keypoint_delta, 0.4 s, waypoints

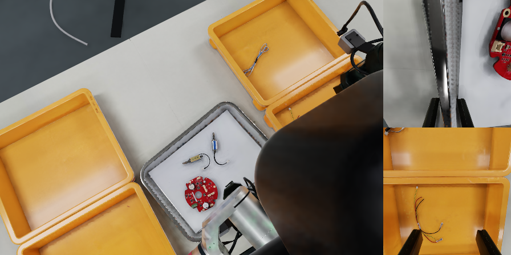R 395 678 310, -4 99 16, 86 -4 50, 65. L 137 821 24, 10 98 15, -65 -5 76, 17. Camera 851, 0 96 27, 100 0 0

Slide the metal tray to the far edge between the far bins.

L495492506509500489488498514
